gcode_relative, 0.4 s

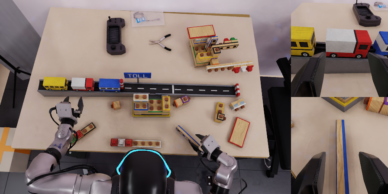R 204 -207 61, 57 65 -50, 75 -66 -1, 40. L 331 308 144, 97 2 -26, 2 -100 0, 51. Camera 49 -6 985, 34 2 -94, 6 -100 0

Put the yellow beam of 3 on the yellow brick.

T1 G91 G1 X9.7 Y10.8 Z-20.5 A0.0 B0.0 C0.0 S39.8
T2 G91 G1 X0.0 Y0.0 Z0.0 A0.0 B0.0 C0.0 S51.3
